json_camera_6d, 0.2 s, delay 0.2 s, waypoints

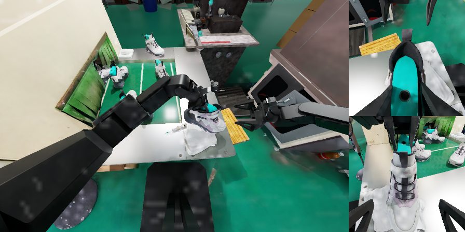R 297 -9 461, -93 -6 37, 25 -84 48, 92. L 152 -40 463, 73 47 50, -19 84 -51, 35. Base. Camera 616, 0 -49 -87
{"right": {"position": [0.297, -0.009, 0.461], "rotation": [-0.283, -0.539, -0.793, 0.252, -0.840, 0.481], "gripper": 0.092}, "left": {"position": [0.152, -0.040, 0.463], "rotation": [0.658, -0.272, -0.703, -0.193, 0.840, -0.506], "gripper": 0.035}, "base": [0.000, 0.000, 0.000]}

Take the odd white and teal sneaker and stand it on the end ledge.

{"right": {"position": [0.404, 0.018, 0.455], "rotation": [-0.519, -0.620, -0.589, 0.429, -0.784, 0.448], "gripper": 0.093}, "left": {"position": [0.149, -0.096, 0.497], "rotation": [0.671, -0.404, -0.622, 0.070, 0.869, -0.489], "gripper": 0.014}, "base": [0.000, 0.000, 0.000]}
